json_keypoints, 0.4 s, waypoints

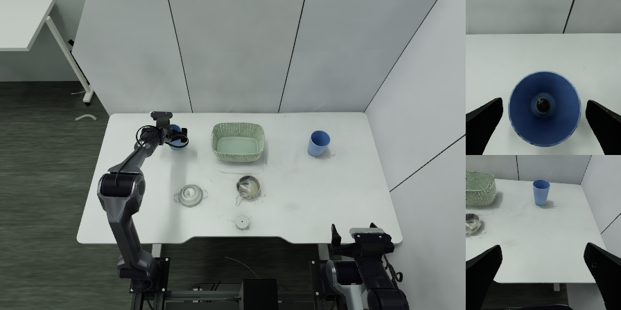R 106 -315 249, 85 -3 -53, 3 -99 10, 100. L 511 281 102, 57 -2 -82, -4 -100 0, 100. Camera -84 10 1015, 48 2 -88, 2 -100 -1
{"right": {"points": [4.1, -311.4, 312.2, 104.2, -255.2, 242.8, 107.5, -374.4, 254.4]}, "left": {"points": [442.4, 283.5, 200.2, 508.9, 221.0, 102.0, 513.4, 340.7, 101.8]}}

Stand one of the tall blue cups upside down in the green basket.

{"left": {"points": [448.9, 283.5, 178.4, 515.7, 220.9, 80.4, 520.2, 340.6, 80.2]}}
